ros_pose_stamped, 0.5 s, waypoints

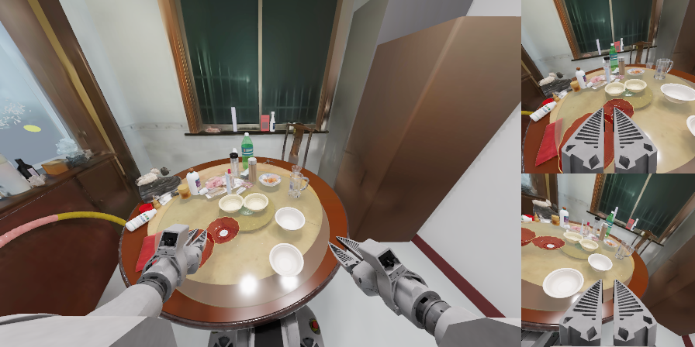R 196 -223 186, 86 18 -47, 37 -86 34, 25. L 229 238 192, 89 3 -46, -3 -99 -13, 20. Base. Camera -117 25 636, 86 0 -50, 1 -100 0
right_pose: {position: {x: 0.1963, y: -0.2232, z: 0.1859}, orientation: {x: 0.819, y: 0.256, z: 0.512, w: 0.051}}
right_gripper: {position: 0.0250}
left_pose: {position: {x: 0.2292, y: 0.2382, z: 0.1915}, orientation: {x: -0.853, y: 0.046, z: -0.517, w: 0.046}}
left_gripper: {position: 0.0196}
base: {forward: 0.0000, left: 0.0000, turn_left: 0.000}

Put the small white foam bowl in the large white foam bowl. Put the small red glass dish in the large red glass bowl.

right_pose: {position: {x: 0.1865, y: -0.2039, z: 0.1715}, orientation: {x: 0.764, y: 0.425, z: 0.477, w: 0.086}}
right_gripper: {position: 0.0265}
left_pose: {position: {x: 0.2349, y: 0.2230, z: 0.1715}, orientation: {x: -0.858, y: 0.179, z: -0.465, w: 0.126}}
left_gripper: {position: 0.0198}
base: {forward: -0.0002, left: 0.0000, turn_left: 0.000}
